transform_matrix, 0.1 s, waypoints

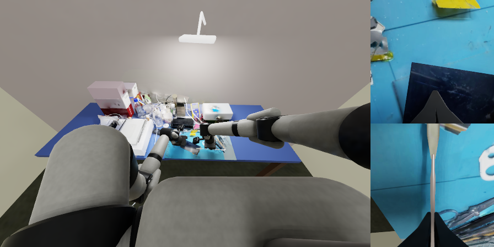R 470 -112 37, -4 -25 -97, 98 -18 0, 3. L 528 64 18, 32 -48 -82, -31 -87 39, 0. Base. Camera 62 61 698, 70 0 -72, 0 -100 0
right matrix: 0.173 0.984 -0.042 0.470 0.951 -0.178 -0.252 -0.112 -0.256 0.004 -0.967 0.037; gripper: 0.003
left matrix: 0.895 -0.309 0.323 0.528 -0.127 -0.868 -0.480 0.064 0.429 0.388 -0.816 0.018; gripper: 0.000
base: 0.000 0.000 0.000

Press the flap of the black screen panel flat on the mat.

right matrix: 0.170 0.985 -0.041 0.469 0.952 -0.175 -0.250 -0.093 -0.253 0.004 -0.968 0.033; gripper: 0.000
left matrix: 0.896 -0.308 0.320 0.528 -0.127 -0.868 -0.480 0.064 0.426 0.389 -0.817 0.018
base: 0.000 0.000 -0.001
